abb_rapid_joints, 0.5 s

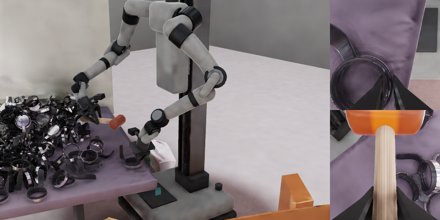R joints -5 38 -26 -90 -23 -27 -86, 373 -108 141, -39 48 -79, 78 62 -1, 27. L joints 21 51 -26 -111 -32 12 -48, 282 135 24, 0 -42 -91, -100 -1 1, 12. Torso joints 551. Base. Camera 973 1541 827, -48 -81 -34, -86 51 0
T_ROB_R: MoveAbsJ [-5.4,37.9,-25.6,-90.2,-23.3,-27.3,-85.8], vmax, fine, tool0;
T_ROB_R: g_MoveTo 26.7;
T_ROB_L: MoveAbsJ [21.4,50.8,-26.1,-110.5,-32.0,11.6,-48.5], vmax, fine, tool0;
T_ROB_L: g_MoveTo 11.9;
Set_torso [550.6];
Set_base [0.0,0.0,0.0];

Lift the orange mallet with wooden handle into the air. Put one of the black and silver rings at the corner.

T_ROB_R: MoveAbsJ [-6.8,38.1,-27.1,-89.1,-22.9,-27.6,-84.8], vmax, fine, tool0;
T_ROB_R: g_MoveTo 0.0;
T_ROB_L: MoveAbsJ [21.2,50.7,-26.1,-110.2,-32.3,11.1,-48.5], vmax, fine, tool0;
T_ROB_L: g_MoveTo 34.9;
